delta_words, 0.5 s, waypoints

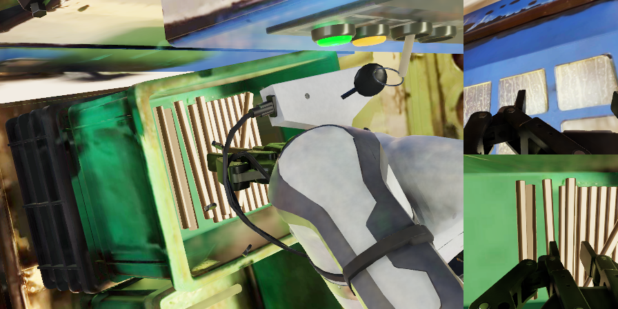R 611 667 114, -1 99 17, 96 -4 29, 29. L -155 408 97, 13 87 48, -98 3 22, 88. Camera 817, 67 73 13, 73 -68 0

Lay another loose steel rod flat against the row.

R right 6 down 26 near 2 ccw 1 tipleft 1 open 1
